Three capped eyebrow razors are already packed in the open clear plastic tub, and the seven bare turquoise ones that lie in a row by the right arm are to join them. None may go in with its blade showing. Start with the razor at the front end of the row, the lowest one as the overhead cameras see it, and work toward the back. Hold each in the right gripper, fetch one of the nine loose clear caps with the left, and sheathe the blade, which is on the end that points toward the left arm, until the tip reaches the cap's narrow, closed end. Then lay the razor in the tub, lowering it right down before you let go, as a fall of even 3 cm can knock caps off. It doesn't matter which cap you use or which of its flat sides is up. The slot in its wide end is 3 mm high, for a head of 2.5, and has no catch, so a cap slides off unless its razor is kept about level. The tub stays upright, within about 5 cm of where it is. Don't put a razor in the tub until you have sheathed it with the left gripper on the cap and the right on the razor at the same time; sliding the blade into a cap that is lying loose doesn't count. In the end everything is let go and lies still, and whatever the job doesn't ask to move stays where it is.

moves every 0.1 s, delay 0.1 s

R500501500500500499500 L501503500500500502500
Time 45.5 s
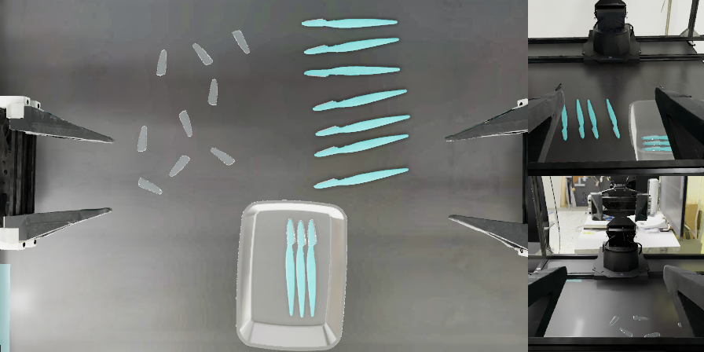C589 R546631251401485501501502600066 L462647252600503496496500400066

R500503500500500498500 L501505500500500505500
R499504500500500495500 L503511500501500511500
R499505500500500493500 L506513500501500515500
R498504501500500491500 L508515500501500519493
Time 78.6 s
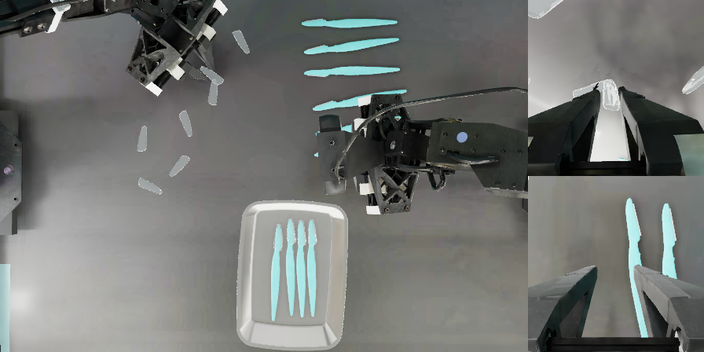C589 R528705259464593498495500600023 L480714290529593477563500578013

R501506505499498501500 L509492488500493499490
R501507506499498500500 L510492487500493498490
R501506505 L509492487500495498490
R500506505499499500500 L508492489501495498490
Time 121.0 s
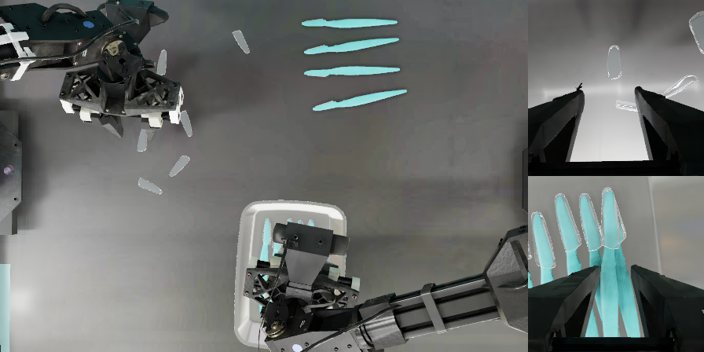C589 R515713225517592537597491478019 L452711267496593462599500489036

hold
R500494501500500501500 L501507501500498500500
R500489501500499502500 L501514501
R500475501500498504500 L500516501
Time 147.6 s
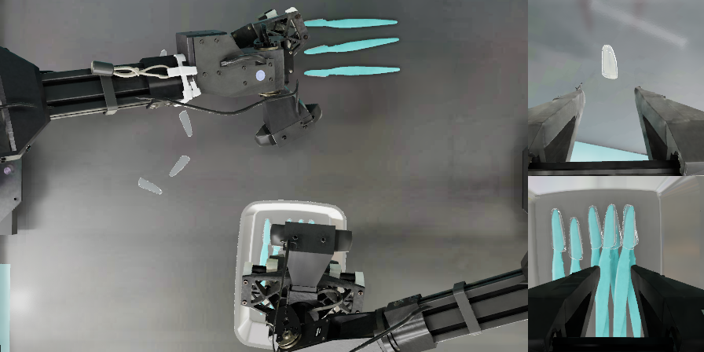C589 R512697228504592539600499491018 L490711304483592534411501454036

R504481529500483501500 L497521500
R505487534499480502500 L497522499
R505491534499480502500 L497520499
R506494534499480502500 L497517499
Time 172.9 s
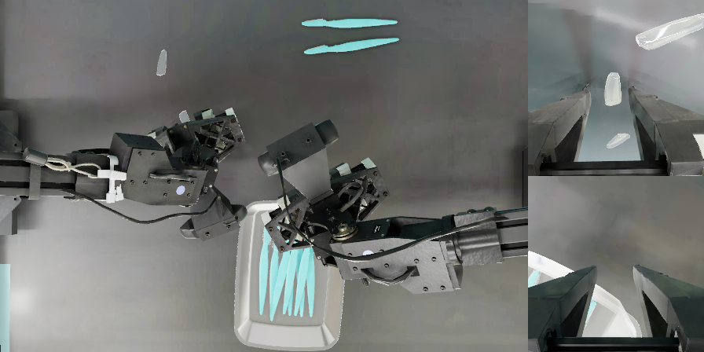C589 R514695255484593533586497551022 L468718274487592536406500465025

R507504538499479503500 L497502496500502501493
R507505537499480503500 L498501497500501501495
R507506537499480503500 L498501498500500501493
R506506537499480503500 L498500499500500500495
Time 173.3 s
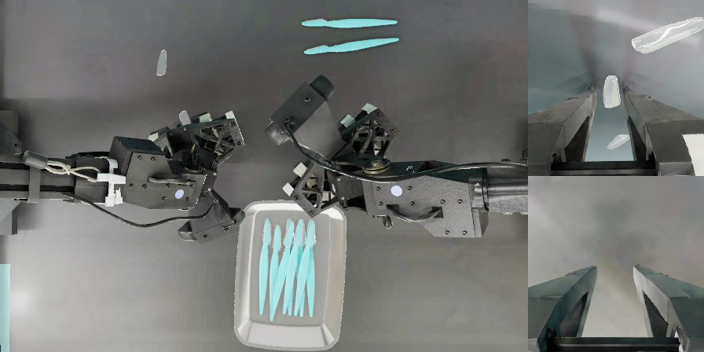C589 R517698267475593526568497574022 L468718274487592537406500467017

R506506537498480503500 L499500499500500500491
R506506537498481503500 L498500500500500500493
R507506537498481503505 L498500499499499500488
R506506537498481503505 L498500499499499501488
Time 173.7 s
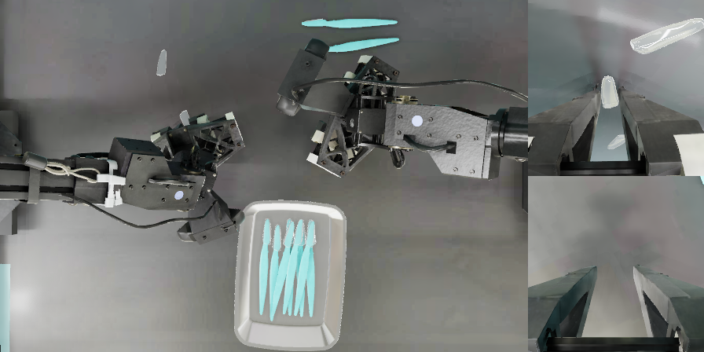C589 R520702279469594517542498591024 L468718274487592537406500467012

R506507536498482503500 L499495500500500500489
R507509536498483503500 L500490500
R504508524498491502500 L500491501
R503507522498493501500 L506485500500507499490
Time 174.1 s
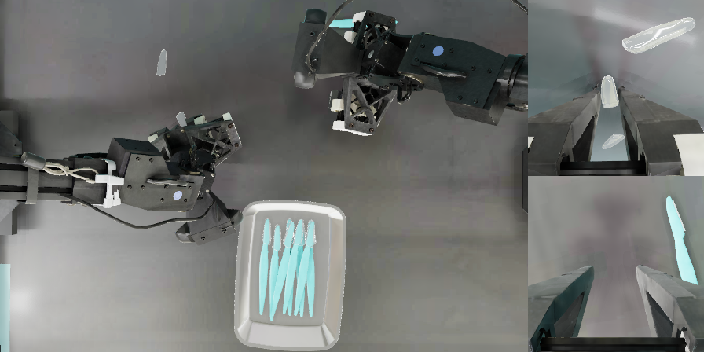C589 R523704290465593508520499598027 L467718273485592536406499466012

R502507520499490501500 L511481499500512499490
R501505518499493502500 L510483499500511498490
R499502520499496502500 L513487499500512497490
R497501519499495503500 L514490500501514498490
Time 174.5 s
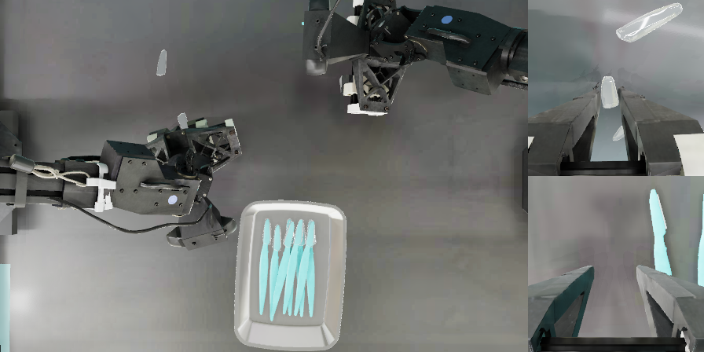C589 R525707293465594502507500600027 L468714272489592537403497478012

R497501518499495502500 L514491499501515498490
R498500517499497502500 L512492500501513498490
R497499516500497502500 L511492500500511497490
R496499514500497503500 L510493500500510497490
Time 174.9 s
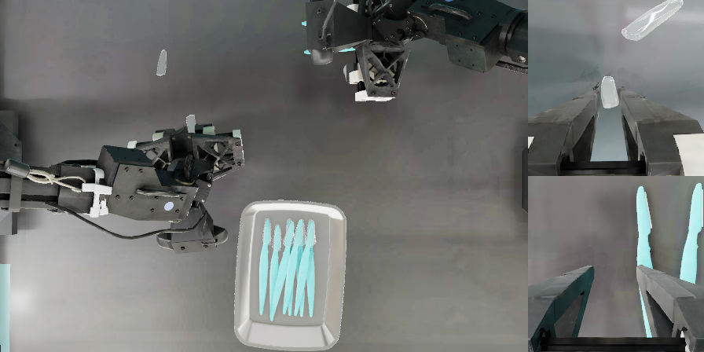C589 R526708297466594498498501600027 L471714272495592538400497493012

R496500513 L510493500500508498490
R496499514500499502500 L510493500501508498490
R497500513500499502500 L509492501501507498490
R497499511 L508493501501505498490
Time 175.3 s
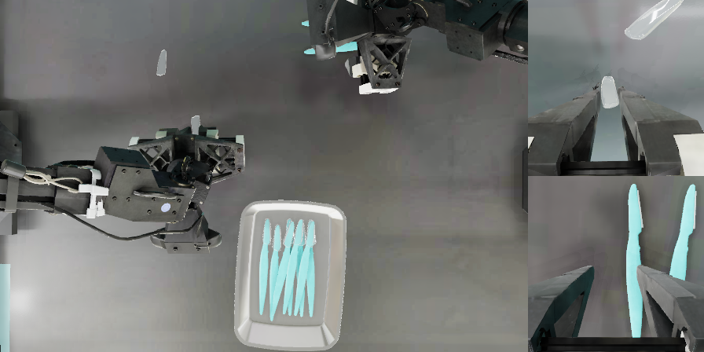C589 R527709299465594496492501600027 L473714271498592538400497501012

R496497509 L507493501500503497490
R495497508 L505493501500502497490
R495497507 L505493501500502498490
R495497508 L505493502
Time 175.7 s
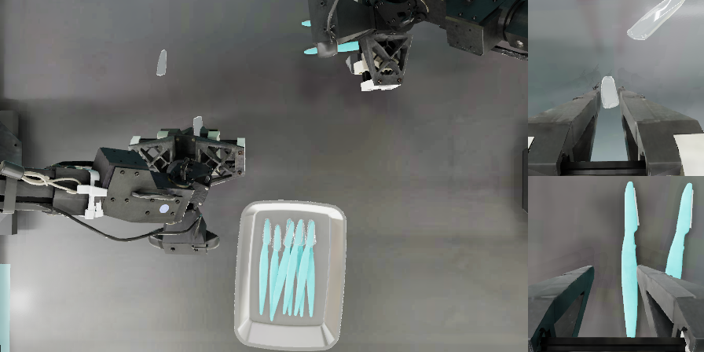C589 R527709299465594496492501600027 L473713271499592538400498503012

R495498507 L505494502
R496497506 L505496502
R498499504 L504497500
R498499502 L504497500
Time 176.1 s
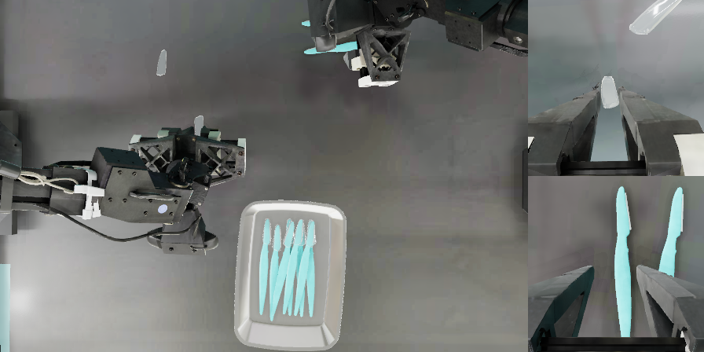C589 R526709301464593496494501600027 L474713271500592538400499505012

L502498500
hold
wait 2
R500506499 L501500500500502500490
R500513500499499500500 L503500499500504499490
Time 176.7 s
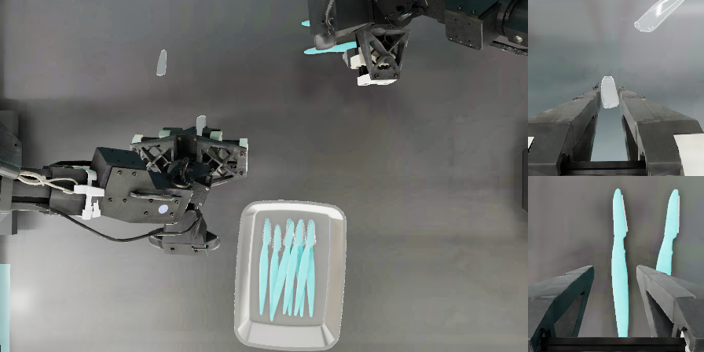C589 R526709301463593497494501600027 L475712271501592538400499505012

R501516499 L506499498500510499490
R502515499 L508500497500515500490
R503513499 L508501496500519501490
R504512498 L508502495500521501490
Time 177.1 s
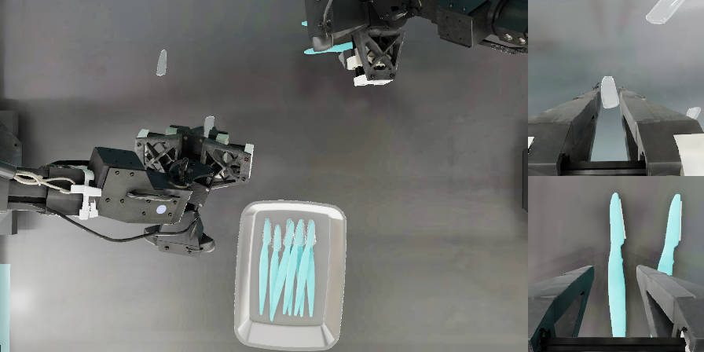C589 R525713302462593496493501600027 L479711271508592538402500521012

R504510497 L508502495500521501490
R505510496 L508502495500521501490
R506508496 L508502494500521501490
R506507496 L508502495500521500490
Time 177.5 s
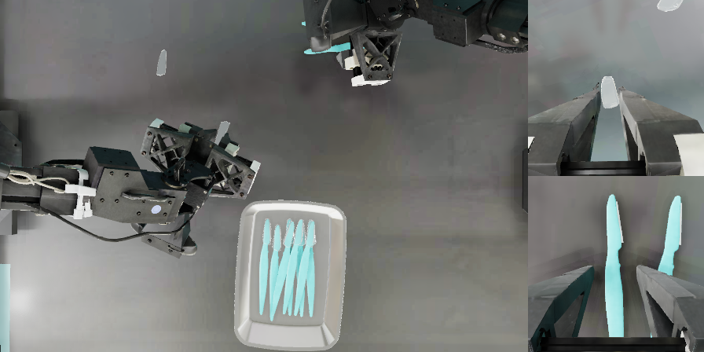C589 R524715302462592497493501600027 L484710269518592534412500547012

R505506497 L507503496500521501490
R506506497 L507503497500521501490
R506505496499500498495 L507503498500520501490
R506504496499500498495 L507503498500520500490
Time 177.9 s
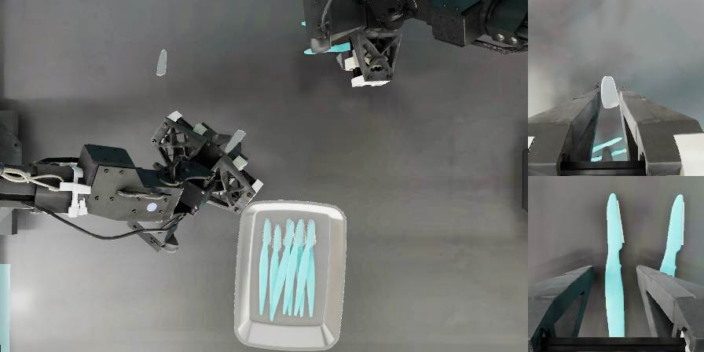C589 R525716302462593496493501600026 L489710266527592528429499570012

R506504496500500498492 L507503498499520501490
R505504496499500498495 L507503498499519501490
R504503496499500499493 L508502499499518501490
R504503496499500499495 L509501498499519500490
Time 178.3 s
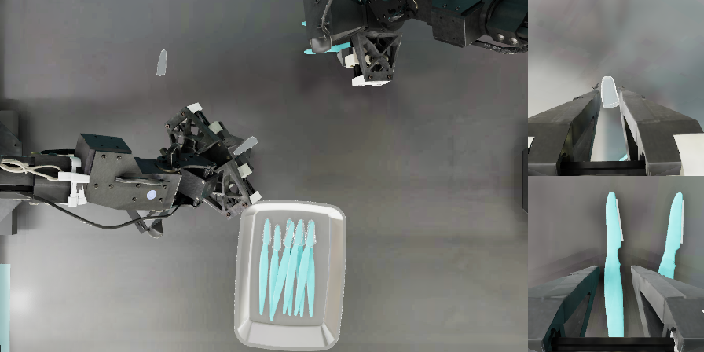C589 R525716302462593497493501600017 L493710264533592521451498587012

R503502497499500499491 L511501498499519500490
R502501498500500499493 L512500498498518499490
R502501498500500499489 L511502498498517500490
R502501498500499499491 L510503498498516500490
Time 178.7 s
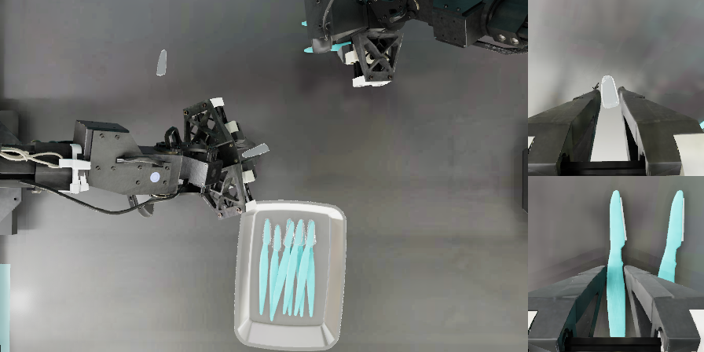C589 R525716302463593497494501600009 L497709262538592511476498597012

R501498497499499499492 L507505499498511501490
R502495497499499499492 L505506500498506501490
R501492498500499500492 L502508501
R500489499 L500508502
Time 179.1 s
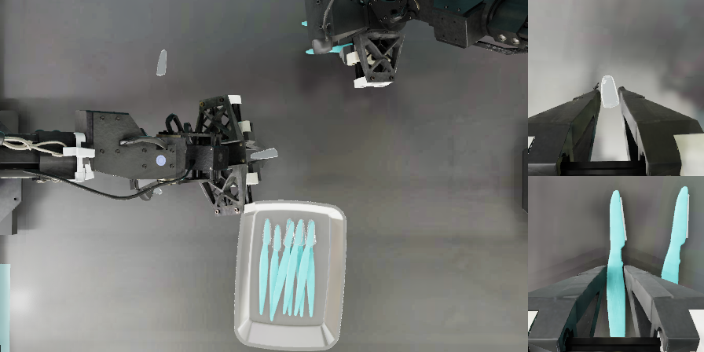C589 R526716301464593496493502600009 L499708261539592506488499599012

R499486500 L499508502
R497483502 L499507503
R496485502 L499507503
R495484503 L499507503
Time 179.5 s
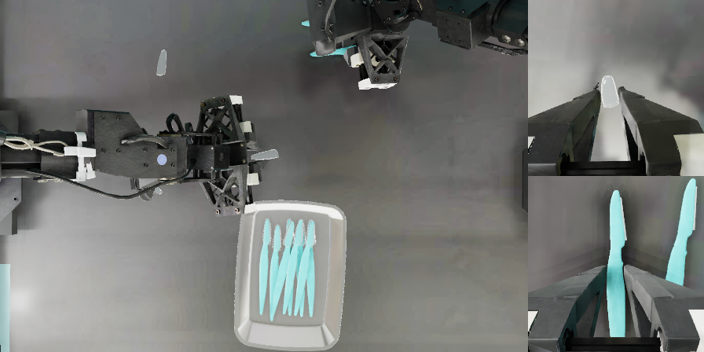C589 R527714300466594494492503600009 L499708261539592505488499599012

R494483504 L499505502
R494484504 L500503502
R493487504502501502492
R492487505502501503492
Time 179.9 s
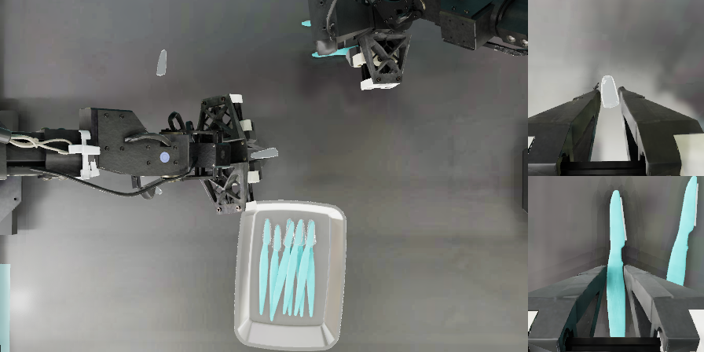C589 R528713300467594494493504600009 L499710262538592505487500599012

R491487505502500503492
R491487505502500504492
R491487505503500504492
R492490505502500503492
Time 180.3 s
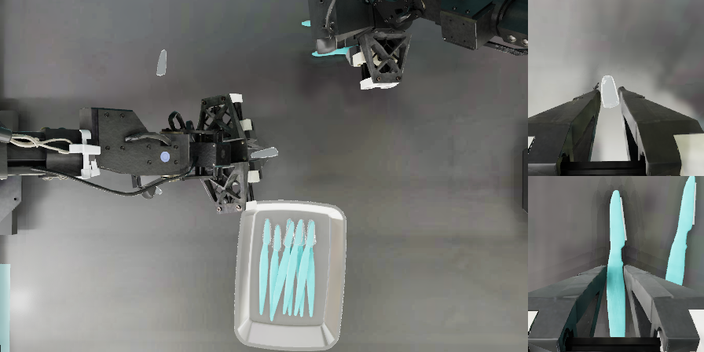C589 R527712300465594495494503600009 L499710262538592505487500599012

R495494503
R498497501
hold
hold
